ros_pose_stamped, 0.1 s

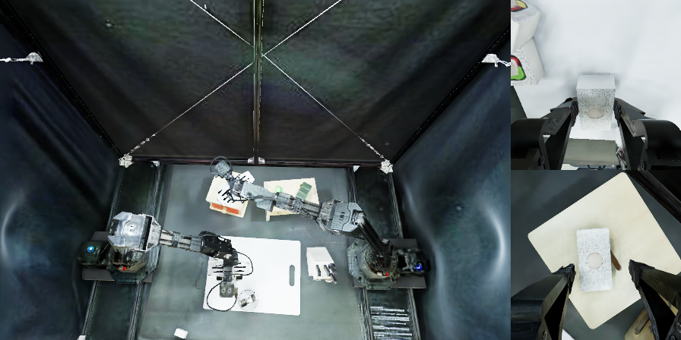R 243 98 151, 37 35 -86, 70 -72 1, 56. L -75 81 26, -34 0 -94, 4 -100 -1, 36. Camera -206 -7 1256, 44 1 -90, 2 -100 1
right_pose: {position: {x: 0.2431, y: 0.0981, z: 0.1513}, orientation: {x: -0.893, y: -0.364, z: -0.247, w: 0.094}}
right_gripper: {position: 0.0555}
left_pose: {position: {x: -0.0752, y: 0.0814, z: 0.0257}, orientation: {x: -0.985, y: -0.022, z: 0.173, w: 0.002}}
left_gripper: {position: 0.0361}

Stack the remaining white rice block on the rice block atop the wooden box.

right_pose: {position: {x: 0.2267, y: 0.0746, z: 0.1904}, orientation: {x: -0.889, y: -0.365, z: -0.256, w: 0.105}}
right_gripper: {position: 0.0565}
left_pose: {position: {x: -0.0772, y: 0.0823, z: 0.0275}, orientation: {x: -0.985, y: -0.019, z: 0.173, w: 0.002}}
left_gripper: {position: 0.0238}
